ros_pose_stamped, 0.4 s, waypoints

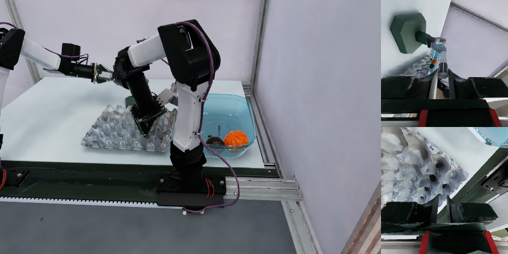R 159 -143 79, 13 -21 -97, -87 -50 -1, 19. L 467 46 144, 28 -93 -25, 34 -15 93, 24. Camera -552 -333 565, 84 5 -55, 5 -100 0
right_pose: {position: {x: 0.1593, y: -0.1425, z: 0.0794}, orientation: {x: 0.859, y: -0.497, z: 0.109, w: 0.058}}
right_gripper: {position: 0.0186}
left_pose: {position: {x: 0.4674, y: 0.0455, z: 0.1441}, orientation: {x: 0.759, y: 0.225, z: 0.003, w: 0.611}}
left_gripper: {position: 0.0238}

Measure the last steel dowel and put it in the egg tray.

right_pose: {position: {x: 0.1793, y: -0.2186, z: 0.1196}, orientation: {x: 0.772, y: -0.618, z: 0.114, w: 0.100}}
right_gripper: {position: 0.0179}
left_pose: {position: {x: 0.4676, y: 0.0455, z: 0.1441}, orientation: {x: 0.759, y: 0.224, z: 0.003, w: 0.612}}
left_gripper: {position: 0.0000}
